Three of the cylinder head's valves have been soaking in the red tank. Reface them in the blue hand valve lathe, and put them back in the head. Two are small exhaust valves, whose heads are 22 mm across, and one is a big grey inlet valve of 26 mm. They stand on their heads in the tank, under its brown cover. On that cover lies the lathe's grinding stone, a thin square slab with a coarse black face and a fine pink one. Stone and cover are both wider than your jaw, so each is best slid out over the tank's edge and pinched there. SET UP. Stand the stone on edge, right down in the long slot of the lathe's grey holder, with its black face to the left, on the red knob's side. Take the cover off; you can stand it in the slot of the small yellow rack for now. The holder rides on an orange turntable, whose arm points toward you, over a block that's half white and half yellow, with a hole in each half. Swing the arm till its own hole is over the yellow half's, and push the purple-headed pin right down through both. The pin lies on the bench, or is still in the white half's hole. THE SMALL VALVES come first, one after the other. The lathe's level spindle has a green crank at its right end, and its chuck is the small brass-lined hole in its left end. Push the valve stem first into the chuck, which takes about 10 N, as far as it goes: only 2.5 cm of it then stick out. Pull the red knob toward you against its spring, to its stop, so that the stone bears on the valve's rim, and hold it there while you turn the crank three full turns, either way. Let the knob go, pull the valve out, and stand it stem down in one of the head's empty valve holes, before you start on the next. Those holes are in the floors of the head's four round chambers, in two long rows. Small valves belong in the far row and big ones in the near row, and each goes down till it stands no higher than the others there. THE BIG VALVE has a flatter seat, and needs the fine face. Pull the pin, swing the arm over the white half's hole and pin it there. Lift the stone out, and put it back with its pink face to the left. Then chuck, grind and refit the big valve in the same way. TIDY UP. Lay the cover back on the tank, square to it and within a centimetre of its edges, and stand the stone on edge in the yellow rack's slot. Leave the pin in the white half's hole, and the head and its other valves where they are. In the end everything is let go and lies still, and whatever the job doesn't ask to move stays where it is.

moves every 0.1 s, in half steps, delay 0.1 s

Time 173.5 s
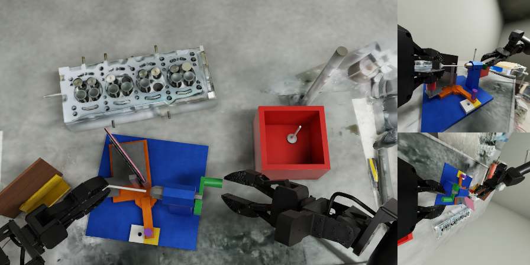C571 R515714294420548536511452587034e635671222 L454717296573520566496596474022e380650197

R466514515 L508496499
R466516517498500498500 L510500497
R481510510 L513500495
R491498505 L515502495
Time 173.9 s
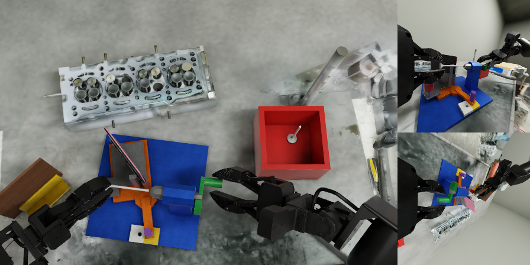C571 R509717296420549536511453588034e631679225 L456716296572520567498597474022e380650197

L516502498
L519500496
L517498492
L515498489
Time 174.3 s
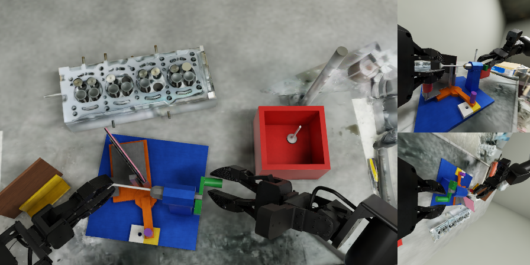C571 R509717297421549536511453588034e630680225 L456717297570520568497597475022e380650197

L515498489
L515498489
L515498489
L515498489
L515498489
L515498489
L515498489
L515498489
L515498489
L515498489
L515498489
L505498490
L493498491
L488500495500498500490
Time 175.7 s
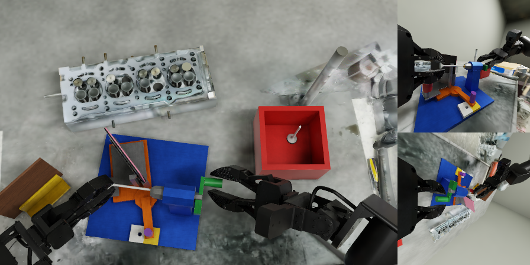C571 R509717297421549536511453588034e630680225 L457717296572520566498596474022e380650196

L484502502502490504490
L494500499500492502490
L506498497
L506500499
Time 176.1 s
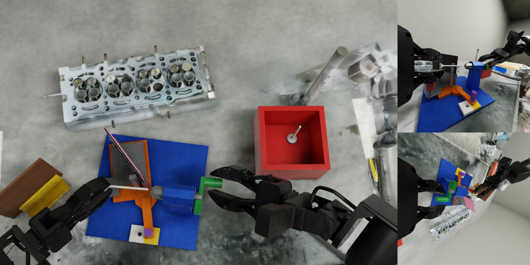C571 R509717297421549536511453588034e630680225 L455717296569520570497597474022e381651194

hold
hold
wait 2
L500502500500504500490
L498502500500506500490
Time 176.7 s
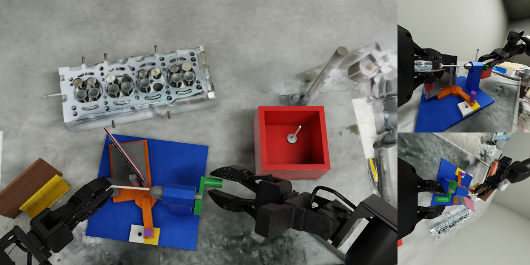C571 R509717297421549536511453588034e630680225 L456717296569521569497597474022e380650194

L496502504500506500490
L498500504500508498490
L502498504
L504498502
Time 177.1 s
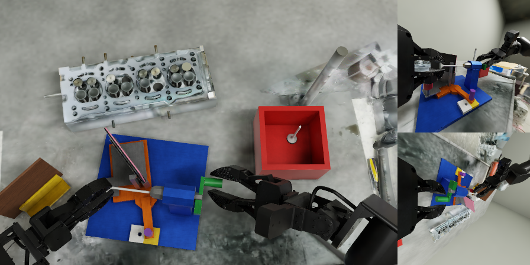C571 R509717297421549536511453588034e630680225 L456718296572521566497596473022e380650197

L502496502
hold
hold
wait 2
L500496502
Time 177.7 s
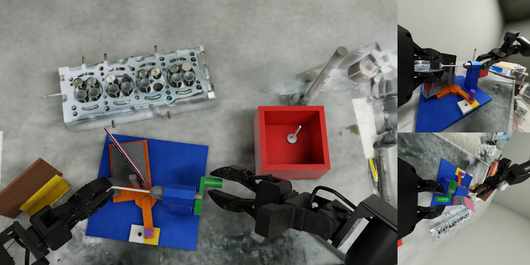C571 R509717297421549536511453588034e630680225 L456718296572520566497596474022e380650198

L504498502
L508498501
L514500497
L517502496
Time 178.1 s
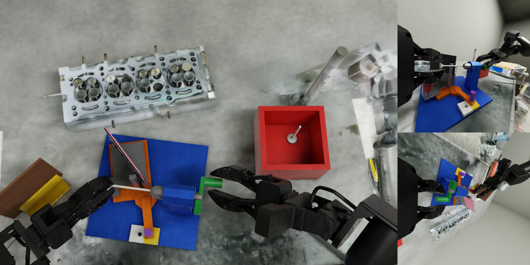C571 R509717297421549536511453588034e630680225 L456717297572520567497597474022e380650198

L515500493
L515500491
L515498489
L513498489
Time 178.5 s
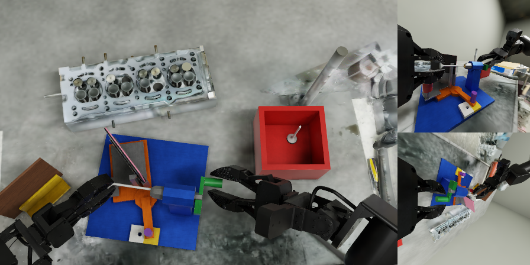C571 R509717297421549536511453588034e630680225 L457717298571520567497597475022e380650198

L513498489
L513498489
L513498489
L513498489
L513498489
L513498489
L513498489
L513498489
L513498489
L511498489
L509498489
L505498488
L503498490
L505500492
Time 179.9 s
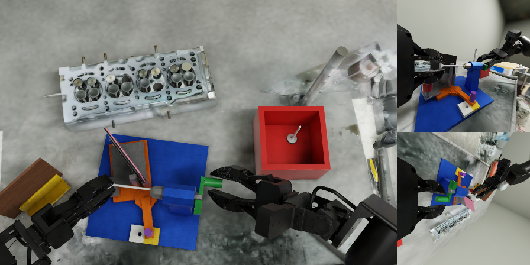C571 R509717297421549536511453588034e630680225 L456717297572520567497597474022e380650198

L505500494
L505500494
L505500494
L505500494
L505500494
L504500496
L504500496
L504500496
L504500496
L504500496
L504500496
L504500496
L504500496
L504500496
L504500496
L504500496498504500490
L504500496
L504500496
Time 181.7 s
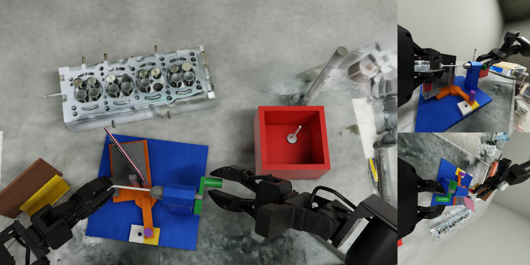C571 R509717297421549536511453588034e630680225 L456717296573520566497596474022e380650198

L504500496
L504500496
L504500496
L504500496
L504500496
L504500496
L504500496
L504500496
L504500496
L504500496
L504500496
L504500496
L504500496
L502500496
L503500494
L503500494
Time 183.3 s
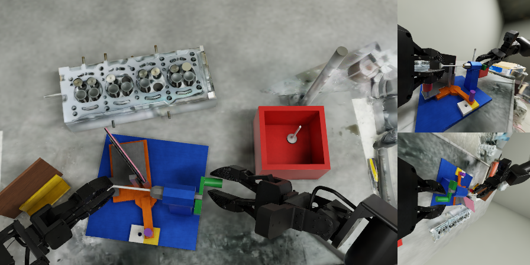C571 R509717297421549536511453588034e630680225 L456717296573520565497596474022e380650198

L502500496
hold
L496502504
L496502504
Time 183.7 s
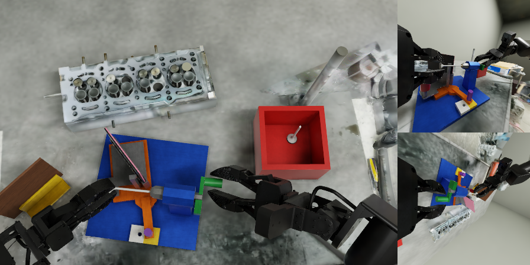C571 R509717297421549536511453588034e630680225 L457717295574521565497596473022e380650197

L496500504
L496500502
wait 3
R500500500500500500466 L500500502
R500500500500500500466 L502500504
R500500500500500500477 L504500504500498500490
R500500500502500500482 L506500505
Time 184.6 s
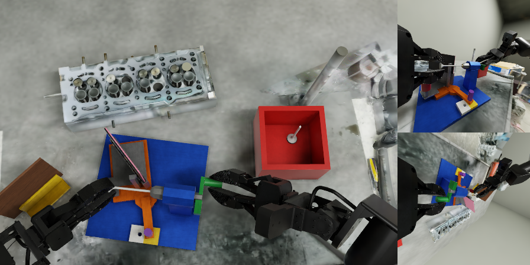C571 R509717297421549536510453588019e630680225 L457717296573521565496596473022e380650198

R500500500502500500482 L510500501
R500500500500500500482 L514500497
L521500496
L527498495
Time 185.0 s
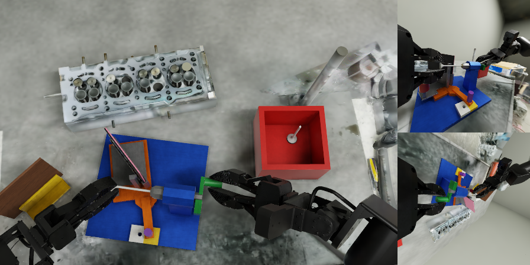C571 R509717297421549536511453588019e630680225 L459717296572521566497596473022e380650198

L527498493
L523498492
L521500494
L522500496
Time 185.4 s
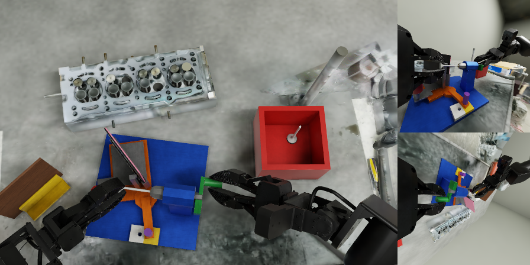C571 R509717297421549536511453588019e630680225 L463717295572521566497596473022e380650199

L527500495
L531500493
L541498490
L500500500500500500490
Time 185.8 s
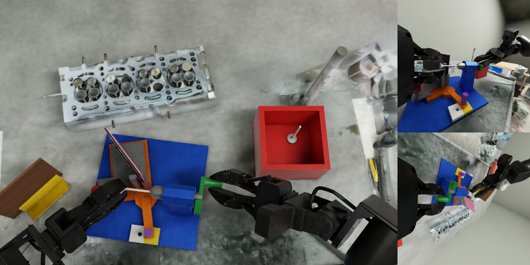C571 R509717297421549536511453588019e630680225 L464717295571521567497596474023e380650199

L500500500
L510500501
L504500500
hold
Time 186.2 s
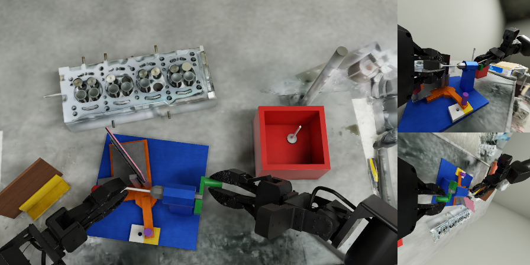C571 R509717297421549536511453588019e630680225 L464717296571521567497596473022e380650199

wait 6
L502498498
L504498496
L505500494
L507500493
L511500493
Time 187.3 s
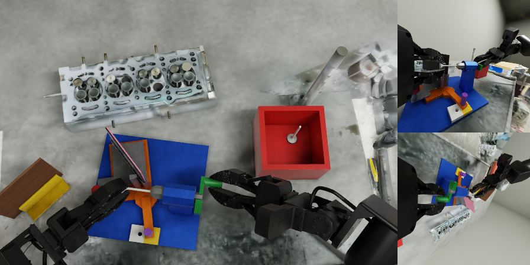C571 R509717297421549536511453588019e630680225 L464717295571521567497596474022e380650200

L515500493
L517500494
L517500496
L511500495
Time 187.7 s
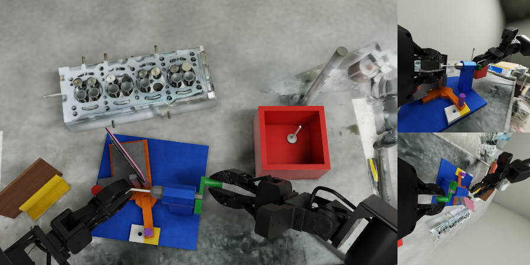C571 R509717297421549536511453588019e630680225 L467717295571521567497596474022e379650200

L504500496
hold
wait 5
L510500497
L518500498
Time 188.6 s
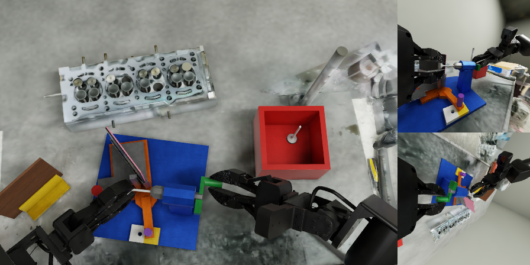C571 R509717297421549536511453588019e630680225 L467717295571521567497596474022e379649202

L522500498
L520500498
L516500498
L516498498
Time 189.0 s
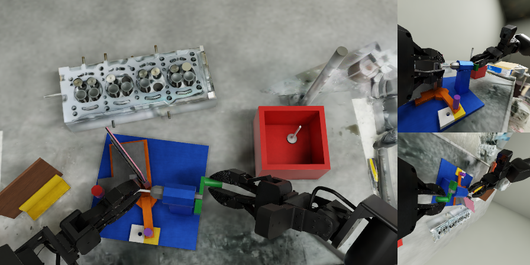C571 R509717297421549536511453588019e630680225 L471717294571521567497596474022e379649205

L514500497
L514500497
L508500499
L504500498
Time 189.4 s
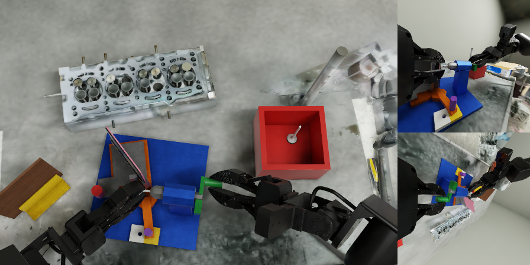C571 R509717297421549536511453588019e630680225 L473717294571520568497596474022e379649206

L504498498
L504498498
L504498498
L504500498
L504500498
L504498498
L504498498
L504498498
L504500498
L504500498
L504498498
L502498500500500500517
L498500502500500500517
L476498496500500502514
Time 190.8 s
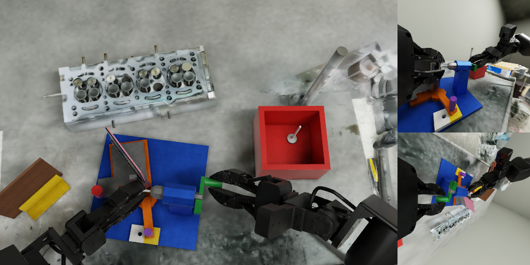C571 R509717297421549536511453588019e630680225 L474717294571520567498596473032e379649203

L450496493500500502506
L435498503478488504500
L435502509453478505500
L444490514441476504500
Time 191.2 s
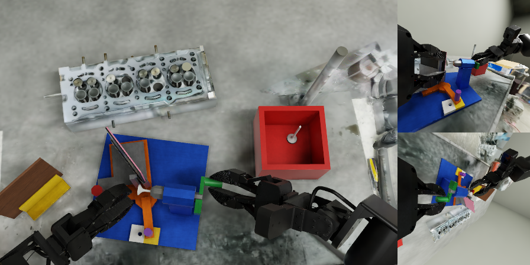C571 R509717297421549536511453588019e630680225 L463719292566536566498589454038e381650192

L450494517435476503500e504486480
L454494521433480507500e489480525
L458502518430484513500
L458502520434484517500
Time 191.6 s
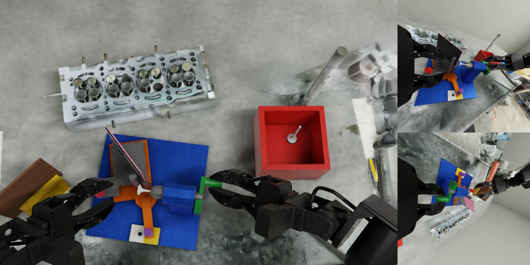C571 R509717297421549536511453588019e630680225 L453721293555570545504552415038e381648194

L458506518435484524500
L456516514437482528500
L455522511441480530500
L475536510464486520500
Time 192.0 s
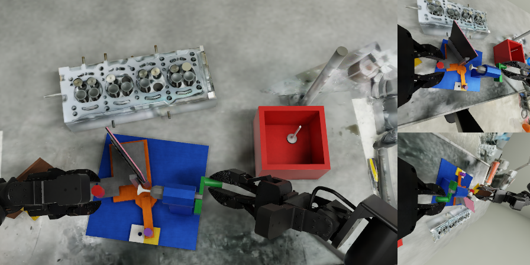C571 R509717297421549536511453588019e630680225 L445726293536593510512506401038e379642216

L499546514487494509500
L505546494494496503500
L506534484
L505516474e497516488
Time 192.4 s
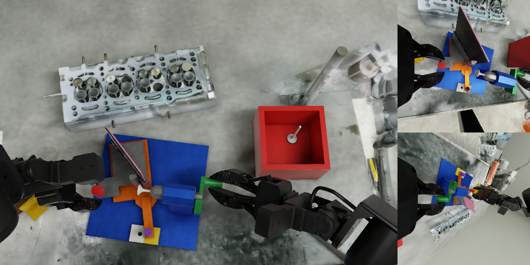C571 R509717297421549536511453588019e630680225 L446733293532595506514501401038e381640227

L503506468e494516477
L504502464
L504502464
L503502468
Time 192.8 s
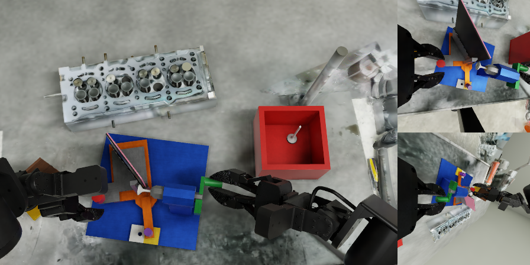C571 R509717297421549536511453588019e630680225 L447734288531595506514502401039e380642224

L503502474
L500502482
L499502490
L499502490
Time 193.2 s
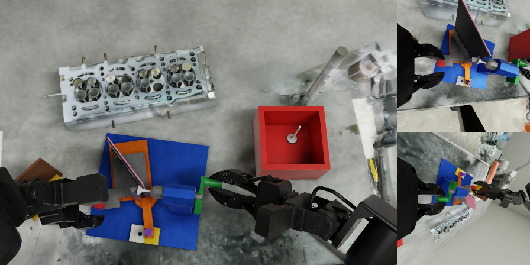C571 R509717297421549536511453588019e630680225 L447734286531595507514503401039e380642221

L499502490
L499502490
L499502490
L499502490
L499502490
L499502490
L499502490
L499502490
L499502490
L499502490
R500512500 L499502490
R502524500 L499502490
R501534490 L501502490
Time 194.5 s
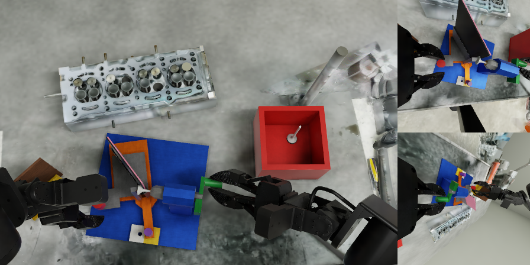C571 R509719296420549536510453588019e630680225 L447734286531595507514503401040e380642221

R500540484 L499502490
R497538472 L499502490
R497532466 L501502490
R496520459 L501502490
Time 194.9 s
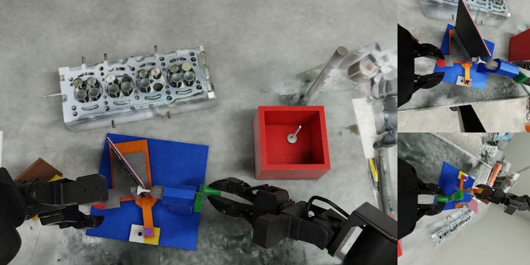C571 R509724292420548537511452587019e631680222 L447734286531595507514503401040e380642221

R495514451 L499502490
R495500451 L499502490
R494490455 L501502490
R496478461e508486481 L501502490
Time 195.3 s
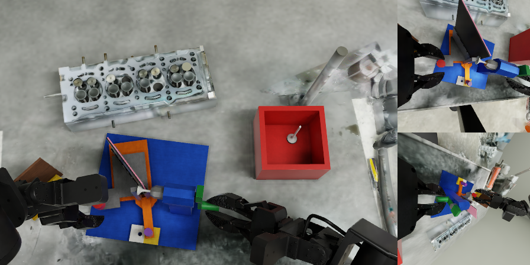C571 R508725284421549536511453587019e632678219 L447734286531595507514503401040e380642221

R497470468e508486483 L499502490
R498464478 L499502490
R499460488 L501502490
R500458500 L501502490
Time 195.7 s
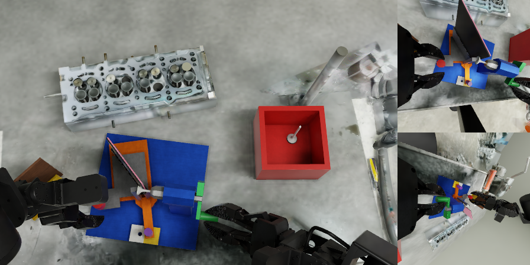C571 R507718279421549536511453588019e633676218 L447734286531595507514503401040e380642221

R501458510 L499502490
R504462522 L499502490
R505464531 L501502490
R506472541 L501502490
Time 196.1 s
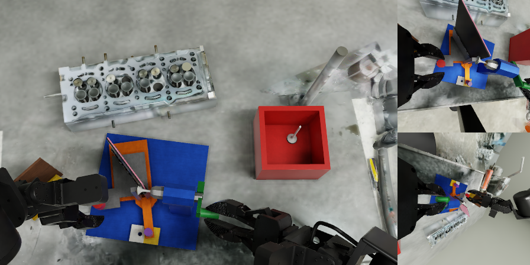C571 R507711281420550534510454588019e633676220 L447734286531595507514503401040e380642221

R507478549 L499502490
R507494549 L499502490
R507508545 L501502490
R506520541 L501502490
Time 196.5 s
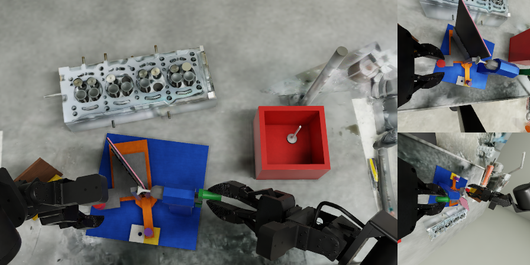C571 R509708291420549536510452587019e632678223 L447734286531595507514503401040e380642221

R506526537 L499502490
R505536527 L499502490
R504540521 L501502490
R503544508 L501502490
